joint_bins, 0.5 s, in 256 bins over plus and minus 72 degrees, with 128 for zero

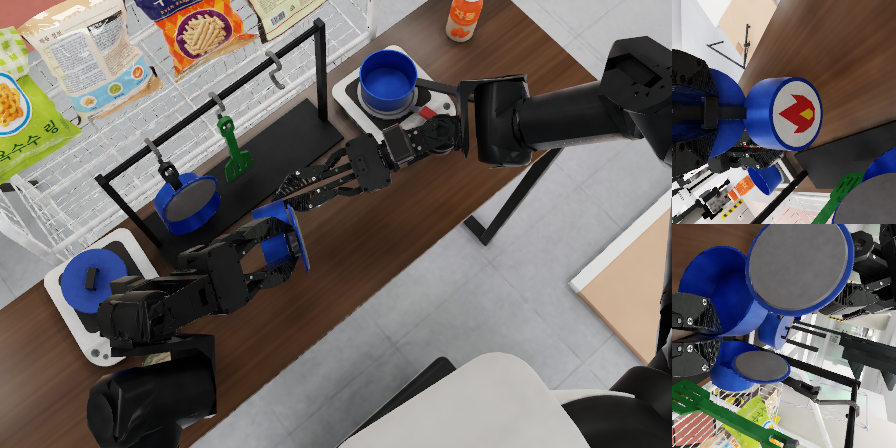R joints 114 -123 -63 -81 -53 -44 18, 483 -116 130, 37 90 -22, 91 -31 28, 3. L joints -27 26 -37 -114 166 -15 76, 408 -74 196, 1 -77 -63, 81 -37 46, 32. Camera 174 47 1040, 24 -21 -95, -66 -75 0

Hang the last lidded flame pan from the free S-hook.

128 128 128 128 128 128 128 0 128 127 126 135 127 134 125 0
